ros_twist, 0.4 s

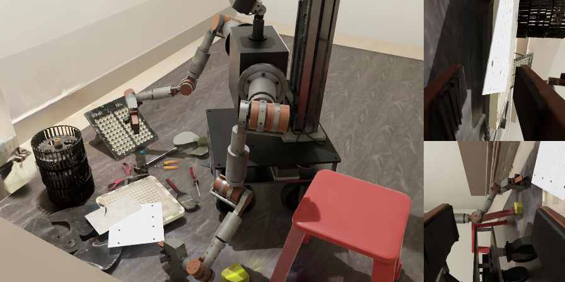R 599 -162 333, -17 98 -15, 3 -14 -99, 52. L 485 372 86, 58 -76 -29, 18 -23 96, 32. Base. Camera 391 1519 1386, -8 -82 -56, -100 9 0

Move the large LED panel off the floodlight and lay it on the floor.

right_twist: {linear: {x: 0.000, y: 0.000, z: 0.000}, angular: {x: 0.00, y: 0.00, z: 0.00}}
right_gripper: {position: 0.052}
left_twist: {linear: {x: 0.033, y: -0.037, z: -0.023}, angular: {x: 0.01, y: 0.01, z: 0.03}}
left_gripper: {position: 0.031}
cmd_vel: {linear: {x: 0.000, y: 0.000}, angular: {z: 0.000}}
